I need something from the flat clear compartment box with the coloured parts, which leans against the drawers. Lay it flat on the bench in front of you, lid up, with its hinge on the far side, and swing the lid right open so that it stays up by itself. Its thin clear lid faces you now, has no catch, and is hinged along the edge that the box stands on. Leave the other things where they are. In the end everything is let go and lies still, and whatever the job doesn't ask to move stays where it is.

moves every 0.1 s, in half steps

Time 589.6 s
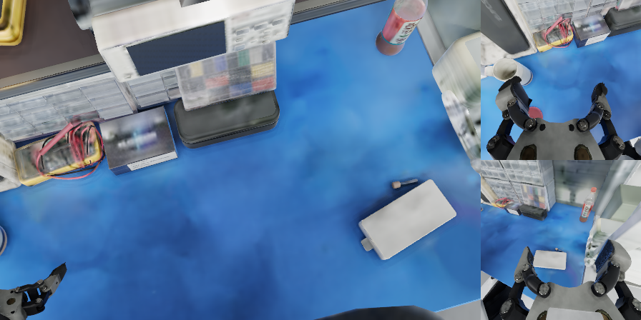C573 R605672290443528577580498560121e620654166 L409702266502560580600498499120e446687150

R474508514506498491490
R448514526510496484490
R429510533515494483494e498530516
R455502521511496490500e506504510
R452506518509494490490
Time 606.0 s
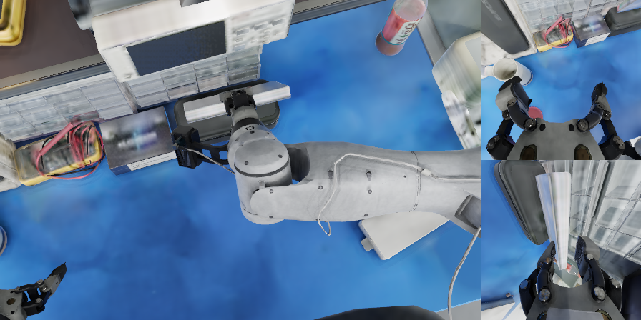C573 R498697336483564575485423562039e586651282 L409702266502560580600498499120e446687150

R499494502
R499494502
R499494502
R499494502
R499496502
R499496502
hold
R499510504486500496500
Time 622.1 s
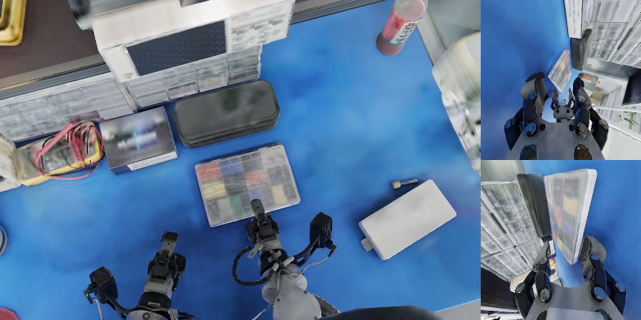C573 R508735294478548585513588454058e586696194 L467725275513551585507414550051e473681144

R501502496
R501502496
R501502496
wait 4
R496498507498498499500
R492498514496496499500
R493494519 L525506508500504500500
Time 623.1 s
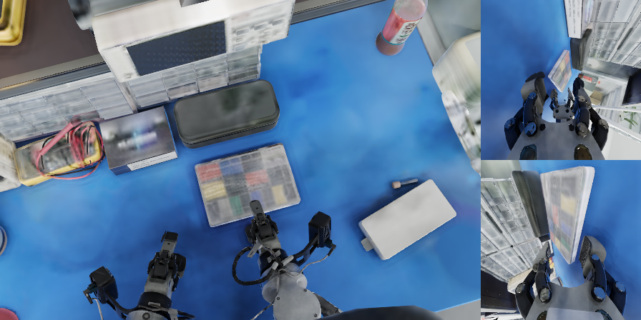C573 R507736294477550584514587452058e586696195 L467725275513551585507414550051e473681144

R494488521 L549512517500508500500
R496484515 L562514522500508500500
R496482514 L562512522500508500500e493514519
R497480512 L565512521501508498500e491516520
R497486510e495502503 L540508513500506500500e482512512
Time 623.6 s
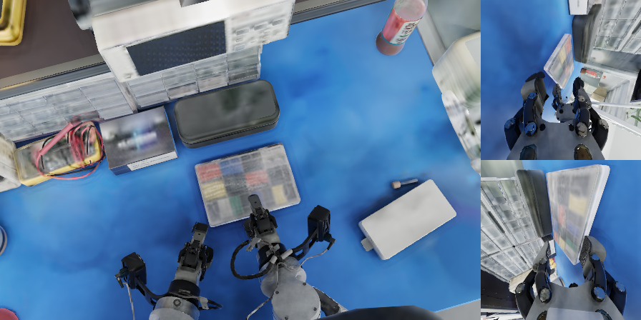C573 R506734295477550583515587452058e586697196 L480729280518551584510414550051e473683148

R499486510 L534506511500506500500
R500488508 L524504510
R500490508e497502503 L517502506e486506507
R497488510 L516504510502502501500
R497490510e495502503 L514504508e481510510
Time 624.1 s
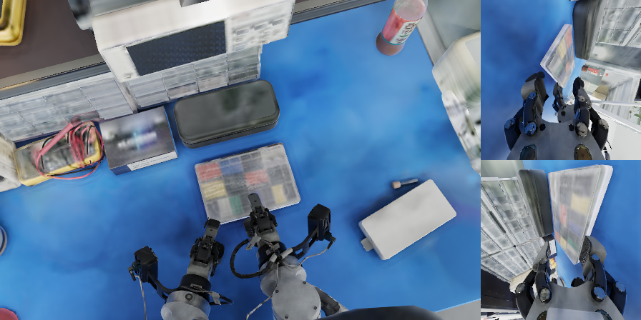C573 R506732296477550583515587452058e585697196 L486730282521551584511414549051e469686150

R499486510 L520502511
R499486510 L517504513500502500500
R499488510e497502503 L514502508e491508512
R497488510 L508502510
R499486512 L509502513
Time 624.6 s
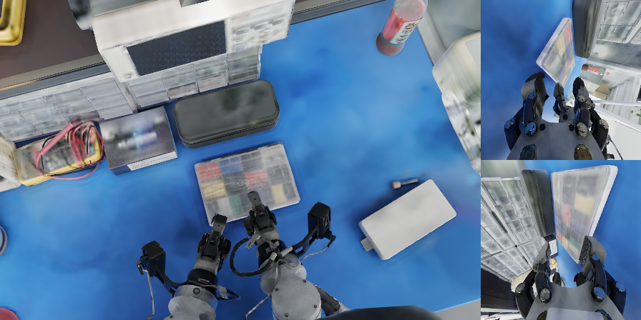C573 R506731296477550583514587452058e585697196 L489731284522551583512414549051e467687153

R499484512 L511502515
R499488510 L508500510
R497490510 L504500507
R498492508e497502505 L503500505e490504506
R499490510 L504500507
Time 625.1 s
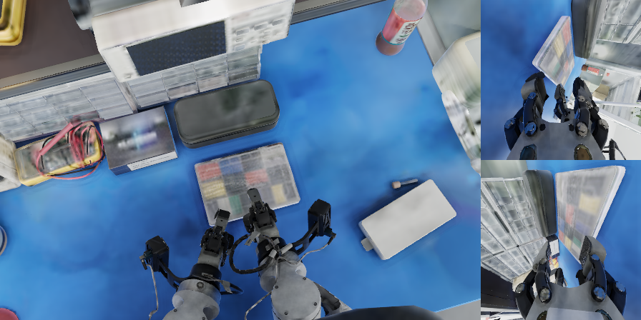C573 R506729297477550584514587452058e584697196 L491731286522551584512414549051e467689155

R497488510 L506502508
R497486512 L506502510
R497488512 L506500510
R499492510 L502500507
R500494506
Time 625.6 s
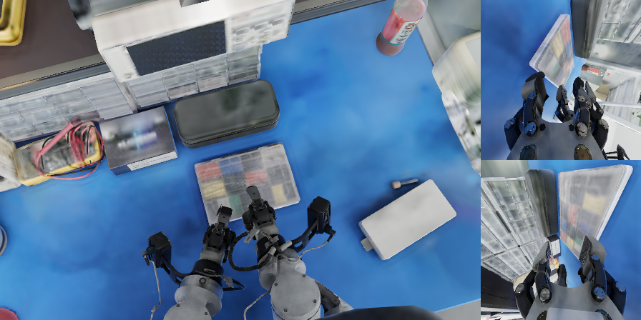C573 R506728298477550584514587453058e584698197 L491732288522551583512414549051e467689157

R500494506
R500496506
R500496506
R499496504
hold
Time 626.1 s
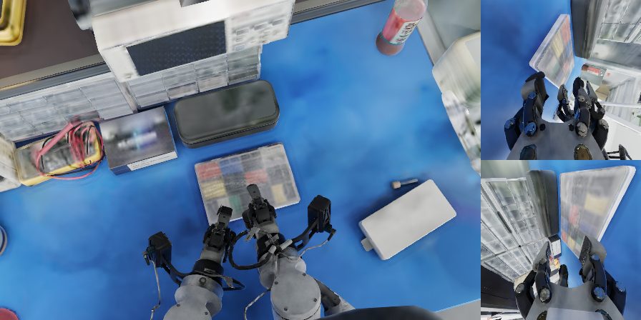C573 R506727299477549584514587453058e583698197 L492732288522551583512414549051e467689157

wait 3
R503510488
R506520477
R508534469
R508542471
R505542483
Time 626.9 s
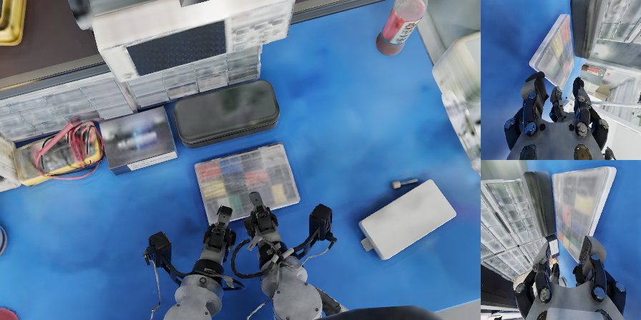C573 R507731296477548584513587453058e585697196 L492732288522551583512414549051e467689157

R502540492
R499526502
R497510510
R496494514
R497490510
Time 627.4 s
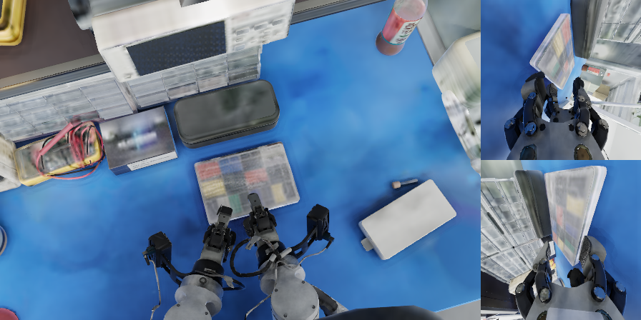C573 R506735297477550584514587452058e585697196 L492732288522551583512414549051e467689157

R497486510
R497480510
R498480508
R500482508
R500480508
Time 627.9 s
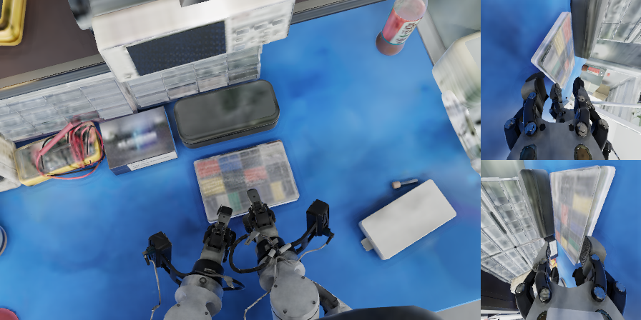C573 R506731298477550583514587452058e584698197 L492732288522551583512414549051e467689157

R499480510
R498486508
R498488508e489500495 L499500502
R500488508 L499500504
R500488506 L498500506
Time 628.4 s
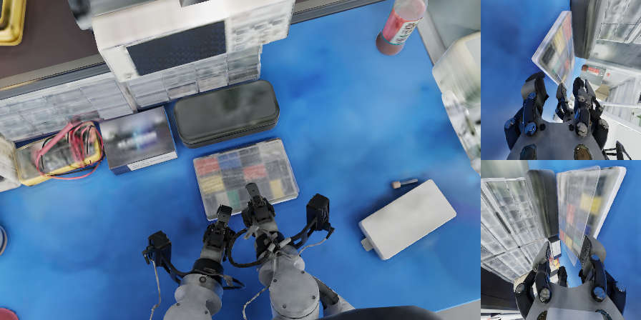C573 R505728300477549584514587453058e582698197 L491732289522550584512414549051e467690157

R501492504 L498500506
R499494504 L499500504
R499494504
R499496502
hold
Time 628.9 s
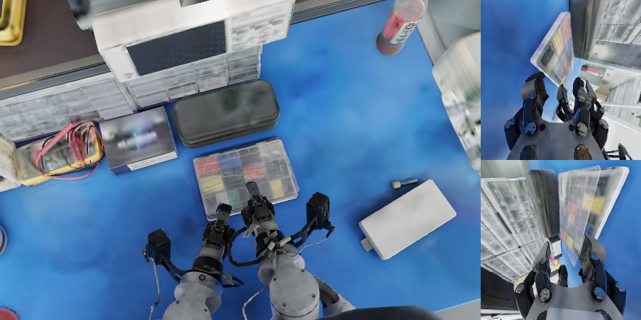C573 R505727300477550584514587452058e582698197 L491732289522550584512414549051e467690159

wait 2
L496500514
L492500529
L490498537
L490498537
R513502483500496500500 L489498536
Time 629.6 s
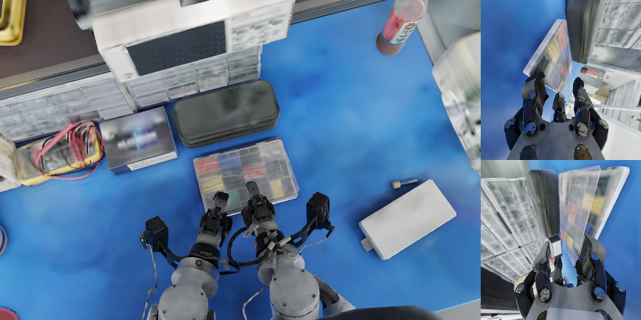C573 R505726300476549584514587453058e583698197 L490732296522551583512414549051e467692164

R524502463500494500500 L489498536
R540508457498490499500 L492482525500498500500
R545506462496484499500 L496464514500494500500
R558500484499482498500 L496450514502490501500
R538500496499490498500e549480494 L502466509502494501500e495502505
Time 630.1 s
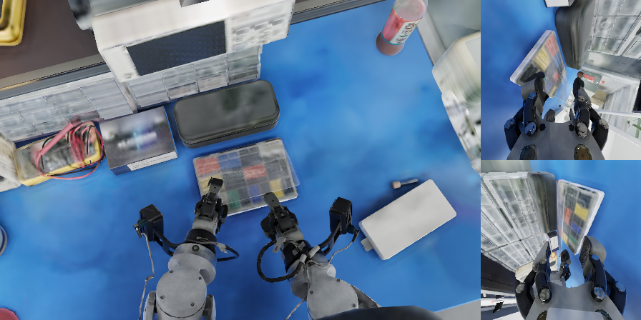C573 R515725295467549581519587455058e598693194 L487726301518551584509414550051e469693169

R544498505499488498500 L502466509502494501500
R525500498498490499500e537484501 L500478506e486504507
R546496506499490498500 L498460522502496499500
R526500496498490499500e537482501 L498474516e489506518
R544496505501488498500 L495454528504494499500
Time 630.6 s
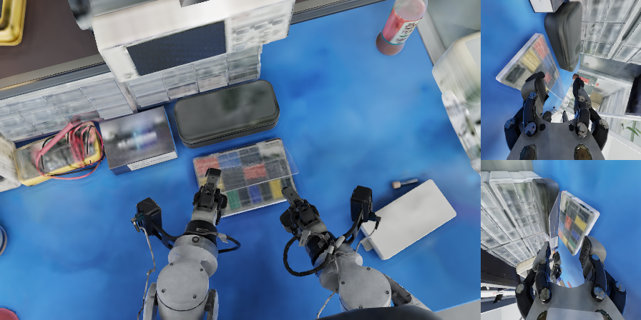C573 R522723297459549577522587457058e608688196 L486720304514551585507414551051e467694172

R525502498498490499500e536480505 L496472515e493504519
R546498508499490496500 L494460531502494501500
R527500499498492499500e534478505 L496480522e492504525
R544496505501490498500 L493464535504494501500
R526502496496490499500e533474507 L497480520e492504525
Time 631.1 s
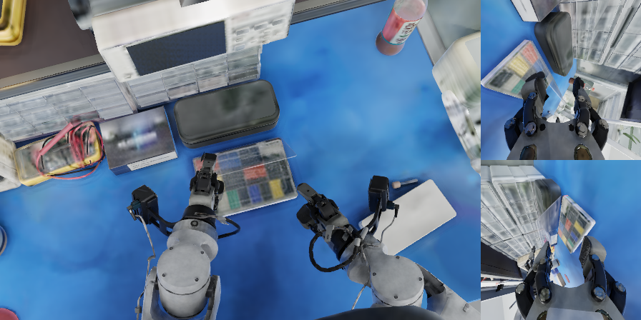C573 R530721298453548574526588459058e618682198 L485713310510551585505414551051e466695179

R544498505499488496500 L492472537502494501500
R550494505498482499500 L487474548500492500500
R544498507499488498500 L483468566502490499500
R521508499 L482478561502490501500
R504510493 L487488542500492500500
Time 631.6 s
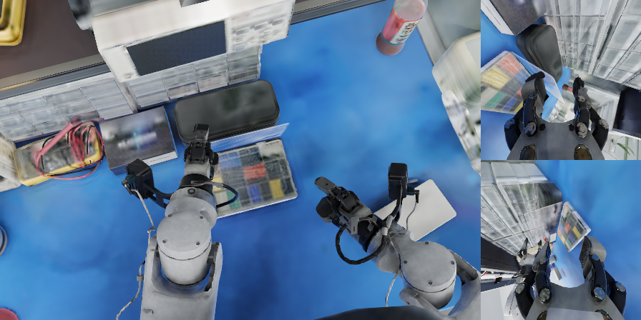C573 R537719300446548569530587462058e626675201 L482708323504551586501414551051e469694191

R503510495 L490496532500494500500e491498535
R503510495 L490500532e485498533
R503510495 L490500530501496502500
R501506496 L493498525
R501504498 L495500519500496500500
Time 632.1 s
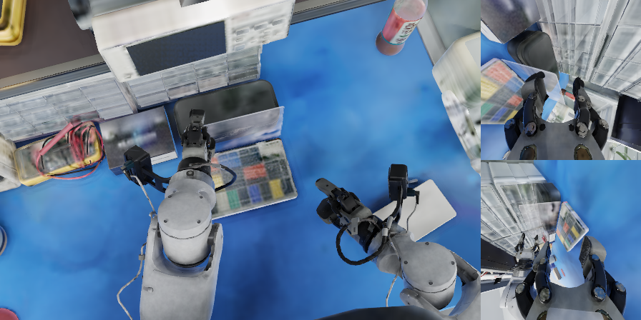C573 R538720300447549569530587461058e626675200 L480708329501551586499414551051e468693198

L494500517e483500518
L495498513e477500517
L495498513
L499500512501498502500
L497502512
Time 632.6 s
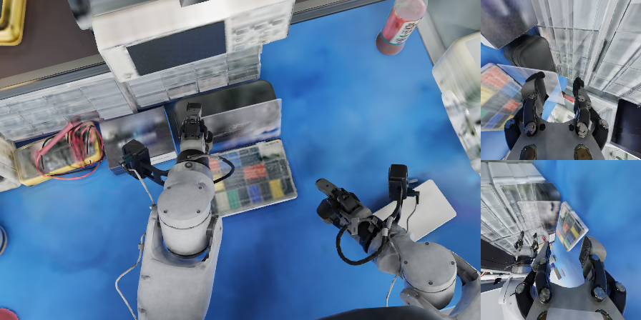C573 R538720300447549569530587461058e626675200 L478708332499551586498414551050e466693201

L499500510e486500513
L498498506e483500508
L499498504
hold
hold
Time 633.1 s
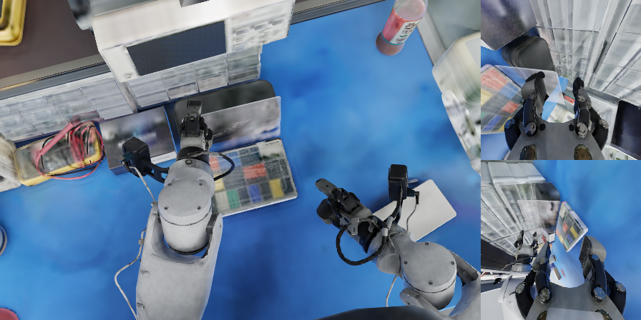C573 R538720300447549569530587461058e626675200 L478708334499551586498414551050e464693203

hold
L497492470500500500510
L495486441500498500510
L494488434500498500506
L496490435500500500511
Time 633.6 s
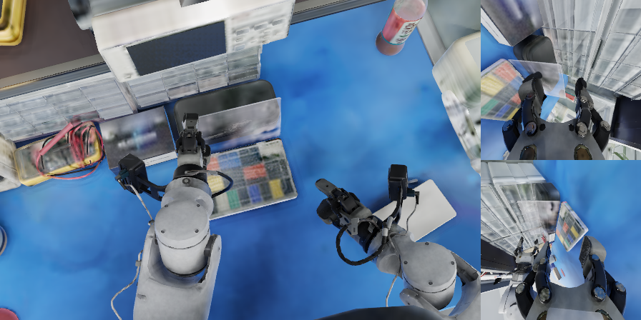C573 R538720300447549569530587461058e626675200 L477706324498551586498414550061e464694194

L494488434500500500510
L494490436500500500507
L498496460
L498498468498500499511
L498494468498500499511e486502474
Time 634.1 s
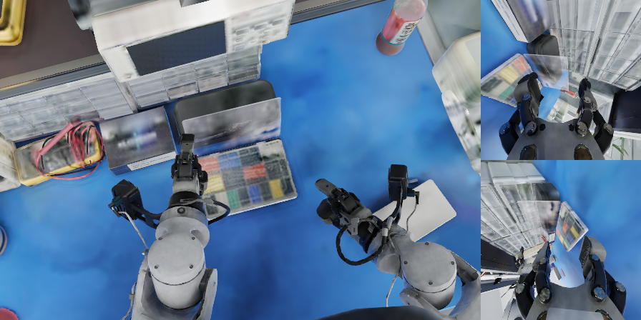C573 R538720300447549569530587461058e626675200 L476703313498551586497414551076e463695184

L496494468499500502507e484500473
L499496473
L500498477
L498500483
L498500485
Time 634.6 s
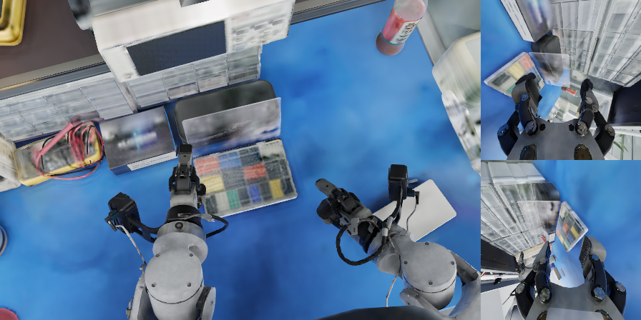C573 R538720300447549569530587461058e626675200 L476702308498550586498414550080e461695179

L500500485
L500498485
L499498487
L499500489
L500502494
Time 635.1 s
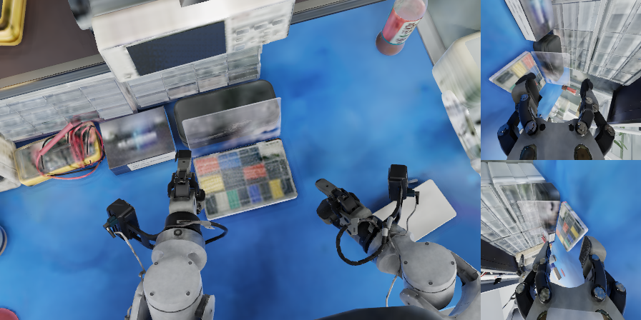C573 R538720300447549569530587461058e626675200 L475702305498551586498414551080e460695177

L499502496
hold
hold
hold
hold
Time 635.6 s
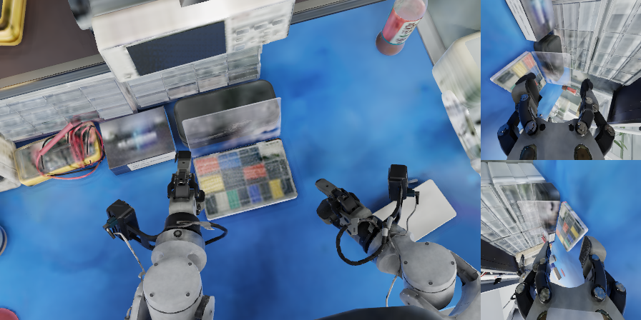C573 R538720300447549569530587461058e626675200 L475702305498551586498414551080e460695176

hold
hold
hold
hold
hold
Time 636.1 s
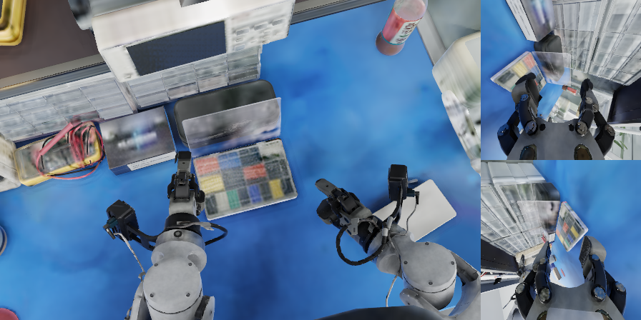C573 R538720300447549569530587461058e626675200 L475702304498551586498414551080e460695176

hold
hold
hold
hold
hold
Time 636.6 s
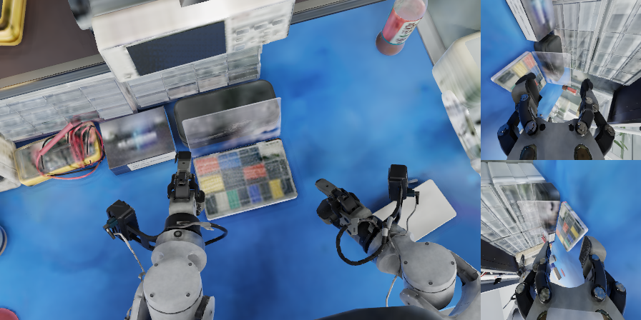C573 R538720300447549569530587461058e626675200 L475702304498551586498414551080e460695176

done
